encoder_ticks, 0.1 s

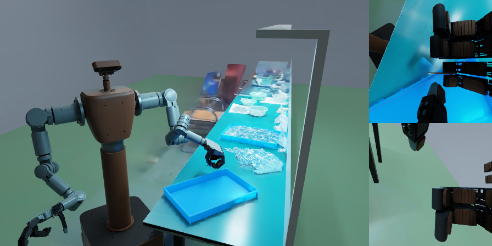R joints 112 -90 29 37 -65 -102 -17, 472 -445 -15, 67 23 -70, -23 97 10, 144, tips -79 -43 124, -125 -203 92, -101 -217 86, -14 -82 62, 5 -92 53. L joints -116 -95 -87 106 54 -92 139, 492 411 86, -11 -42 -90, 10 90 -43, 10, tips -71 85 98, -68 103 102, -45 113 101, -12 83 62, 8 92 53. Torso joints 50. Base. Camera 1592 -467 863, -80 50 -34, 53 85 0
3326,1022,2380,2471,1307,893,1858,144,-79,-43,124,-125,-203,92,-101,-217,86,-14,-82,62,5,-92,53,725,972,1057,3252,2666,1005,3633,10,-71,85,98,-68,103,102,-45,113,101,-12,83,62,8,92,53,50,0,0,2048

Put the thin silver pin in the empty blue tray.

3326,1022,2380,2471,1307,893,1858,144,-79,-43,124,-125,-204,92,-101,-217,86,-14,-82,62,5,-92,53,689,977,1065,3177,2579,1090,3660,10,-71,85,98,-68,103,101,-45,112,101,-12,83,62,8,92,54,50,0,0,2048
